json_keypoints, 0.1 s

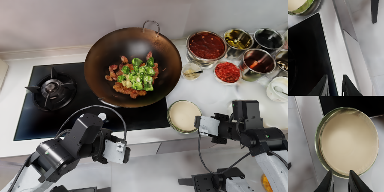R 208 -246 156, 42 40 -81, 90 -26 34, 19. L 173 79 182, 19 -58 -79, -89 24 -39, 18. Camera 45 3 783, 45 -5 -89, -11 -99 0
{"right": {"points": [157.5, -293.7, 254.0, 190.8, -241.2, 149.5, 226.0, -251.4, 162.9]}, "left": {"points": [149.5, 148.3, 277.6, 155.5, 83.6, 174.9, 189.6, 74.3, 189.9]}}

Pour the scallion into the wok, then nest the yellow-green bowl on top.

{"right": {"points": [151.9, -301.5, 258.8, 184.8, -247.1, 155.2, 220.4, -255.5, 169.5]}, "left": {"points": [149.4, 148.2, 277.7, 155.1, 83.4, 175.1, 189.4, 74.1, 190.1]}}
